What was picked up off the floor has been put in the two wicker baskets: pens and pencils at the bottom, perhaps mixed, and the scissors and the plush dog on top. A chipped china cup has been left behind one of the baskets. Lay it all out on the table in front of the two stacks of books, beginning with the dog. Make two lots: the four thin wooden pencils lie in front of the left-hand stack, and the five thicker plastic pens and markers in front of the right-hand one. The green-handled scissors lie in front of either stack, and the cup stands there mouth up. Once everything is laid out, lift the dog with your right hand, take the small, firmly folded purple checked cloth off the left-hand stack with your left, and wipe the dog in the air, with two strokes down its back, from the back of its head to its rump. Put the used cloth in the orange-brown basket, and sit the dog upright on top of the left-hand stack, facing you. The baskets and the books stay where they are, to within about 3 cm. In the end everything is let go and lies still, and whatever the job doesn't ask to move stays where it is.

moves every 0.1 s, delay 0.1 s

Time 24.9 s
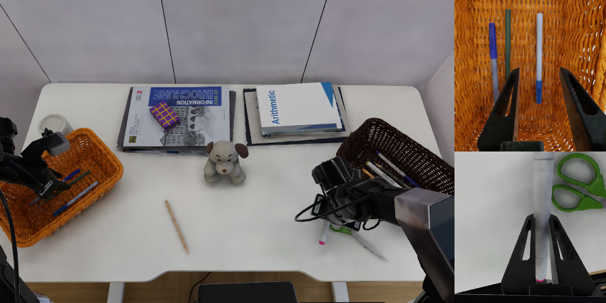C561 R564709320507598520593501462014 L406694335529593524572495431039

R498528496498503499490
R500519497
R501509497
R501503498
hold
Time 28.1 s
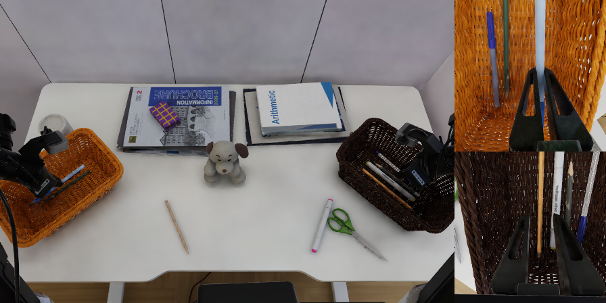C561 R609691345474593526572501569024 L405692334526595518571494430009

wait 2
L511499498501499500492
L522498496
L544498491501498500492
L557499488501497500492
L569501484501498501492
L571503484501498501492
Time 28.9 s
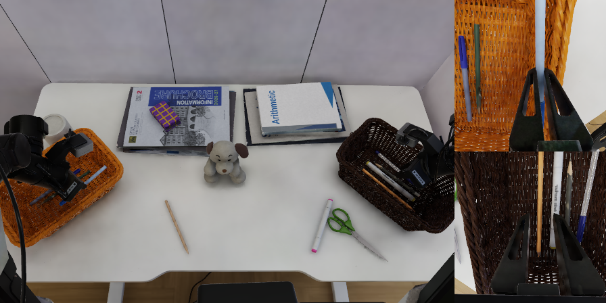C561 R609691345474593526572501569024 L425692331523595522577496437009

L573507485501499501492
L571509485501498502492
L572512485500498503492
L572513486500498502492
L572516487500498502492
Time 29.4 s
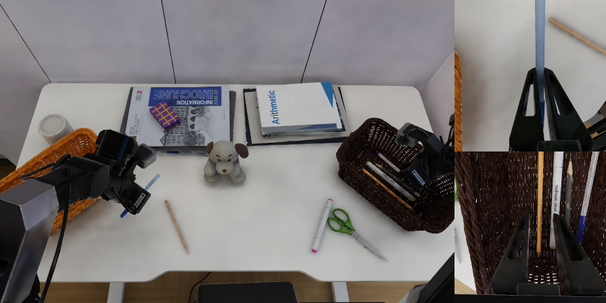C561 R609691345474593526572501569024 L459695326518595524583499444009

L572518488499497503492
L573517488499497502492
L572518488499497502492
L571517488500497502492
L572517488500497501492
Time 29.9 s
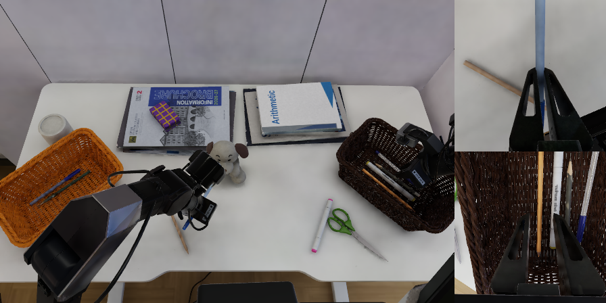C561 R609691345474593526572501569024 L493702323512596526588502453009

L573516487500498500492
L572515488501497499492
L567515489501497498492
L563516490501498498492
L541522494
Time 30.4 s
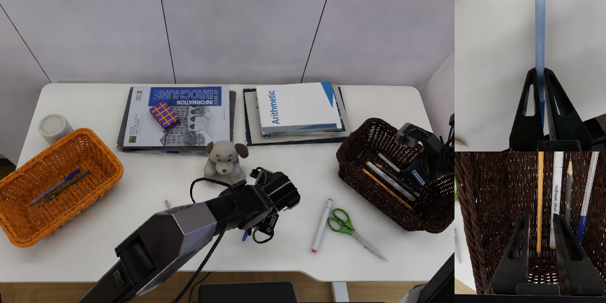C561 R609691345474593526572501569024 L526708319512595528591500459009

L523529497
L506526499
L501519502
L499510501
L499505501
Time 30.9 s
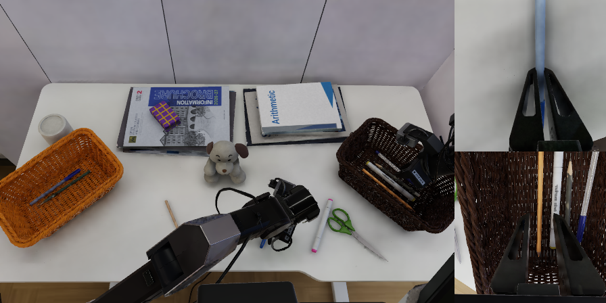C561 R609691345474593526572501569024 L532717318512595528591500458009

L499503501
L499502501
L498502501
L498502501
L499502501
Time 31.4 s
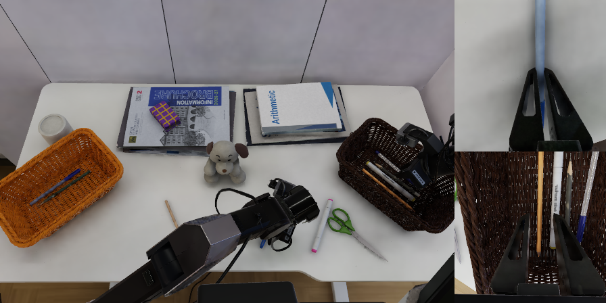C561 R609691345474593526572501569024 L532718318513595528591500458009

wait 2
R502511499497500498493 L499501500500499500514
R503522498494500496493 L499501500500499500510
R503540497490500494500 L499488500500500500507
R501554495487501493500 L499476501
R498549495490500496500 L486472505501501499507
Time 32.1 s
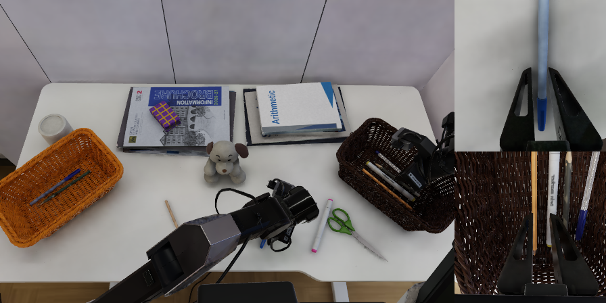C561 R612703344484597518574500567018 L531716317511596527591501459018

R496538496495499500500 L474471509501503498507
R497525498 L450478512500504499505
R497519499 L436485515500504499500
R498512499500500500482 L426487515499504501500
R498507498499500500482 L426486515499504500500
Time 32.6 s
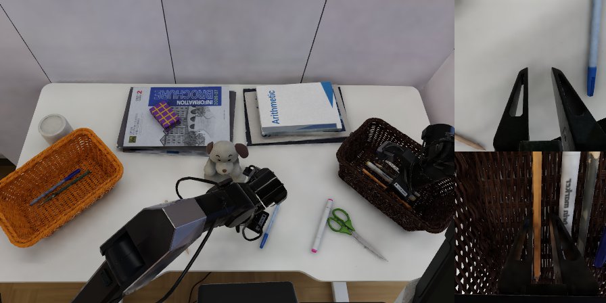C561 R612715343484598514574502568006 L508706322514595527587501451024

R498503498499499500494 L429483515500504499500
R498502499499499500494 L429482514501504499500
R498493500500500500495 L430481514501504499500
R498485500 L429481515501503498500
R499468500 L429481516501503498500
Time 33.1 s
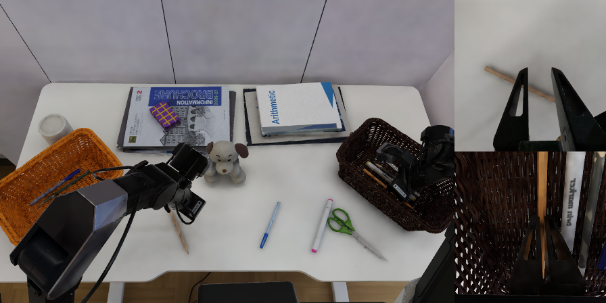C561 R611713342484598512574504567006 L474699327518595525580501441024

R500453503 L429481516501503498500
R500448504 L429484515501503498500
R500450504 L428487515501503499500
R500463503 L428491515501502499500
R500474504 L428492517501502498500
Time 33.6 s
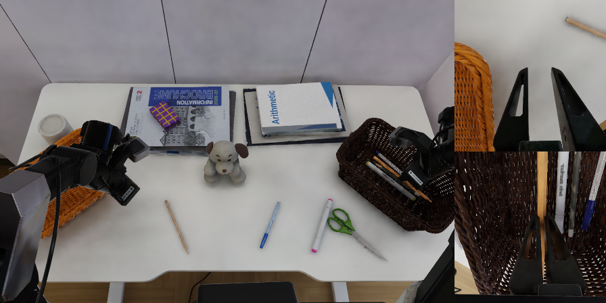C561 R612692343484598513574503567006 L441692333522594524573500432024

R499487502 L428497518501502498500
R499496502 L427502518501502498500
L432506517501502498500
L436508517501502498500
L453508512
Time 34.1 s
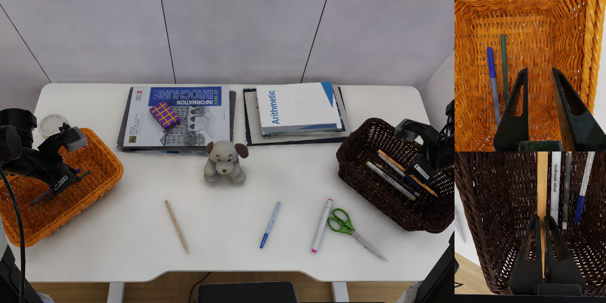C561 R612689343484598514574502567006 L408693340527593525567501426024

L467506509500500499500
L485502504
L495499503
hold
hold
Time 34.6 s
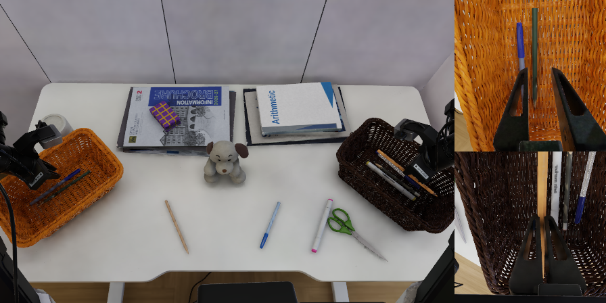C561 R611689343484598514574502568006 L399694342527593525567500426024

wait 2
R490499497500500499495
R479499495500501499495
R459498491501502499495
R447497489501502499495
R435499485500501499495
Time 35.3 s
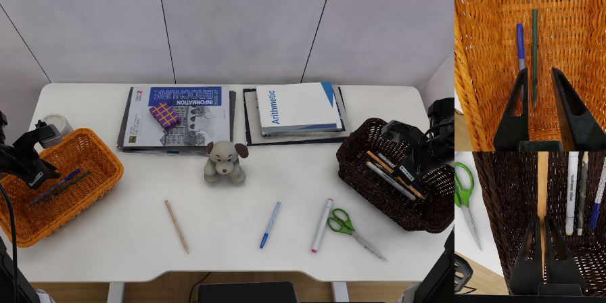C561 R596689340487598515578501563006 L399694342528593525567500426024

R433502485500502499495
R431505483500501499495
R432507483501501499495
R432509483501501499495
R432511483500501500495
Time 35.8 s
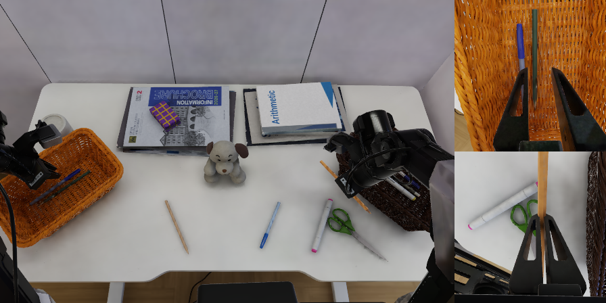C561 R567691333489598516583500556006 L399694342528593525567500426024

R433513483500500500495
R433515484500500500495
R433517484500501500495
R433517485500501500495
R432516488501501500495
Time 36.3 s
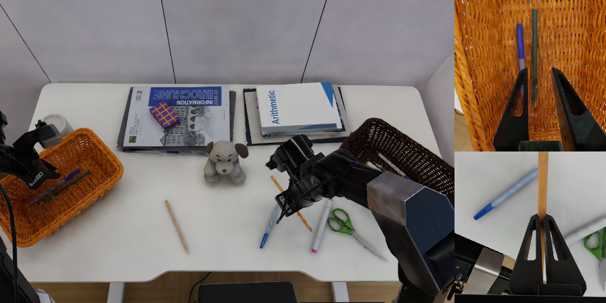C561 R535698324490598517586500551006 L399694342528593525567500426024

R432517490501502500495
R432519491500502500495
R433520492500502500495
R438521494500501500495
R443521494500501500495
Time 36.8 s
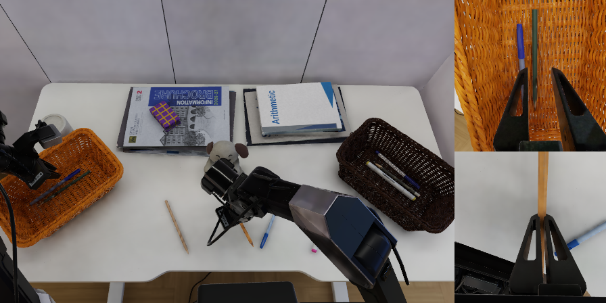C561 R501707318491598518590500545006 L399694342528593525567500426024

R464524497
R481528499
R496523500
R500517501
R502508500
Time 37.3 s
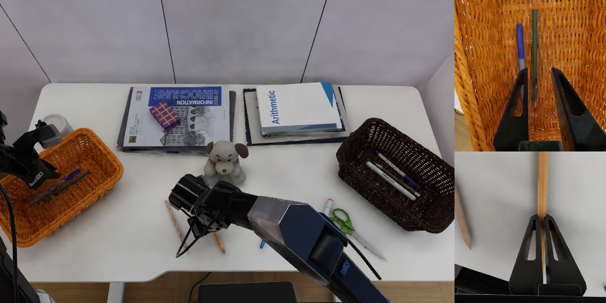C561 R494717317491598518589500545006 L399694342528593525567500426024

R501503500
hold
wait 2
L498508499497500503491
L497516497495500506491
L496529496492500509494
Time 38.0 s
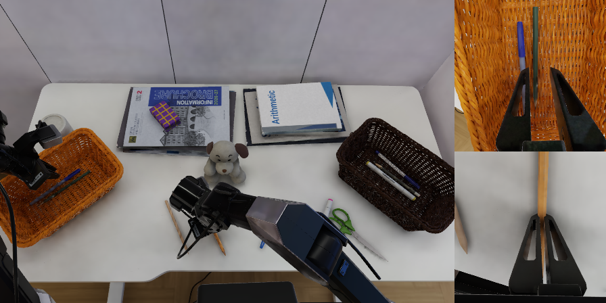C561 R494717317491598518589500545006 L398696341524594523567500426017

L497538496491500510500
L500534497493500506500
L502527498496500502500
L500514499
L500506499
